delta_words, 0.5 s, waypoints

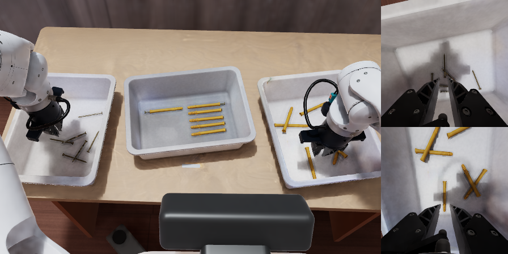R 313 768 383, 0 100 0, 100 0 5, 18. L -330 769 445, 0 100 0, 24 0 97, 15. Camera 835, 0 86 51, 100 0 0

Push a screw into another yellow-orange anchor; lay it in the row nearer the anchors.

R left 2 down 49 near 2 tipaway 0 open 1 L right 2 down 50 away 2 ccw 1 open 1
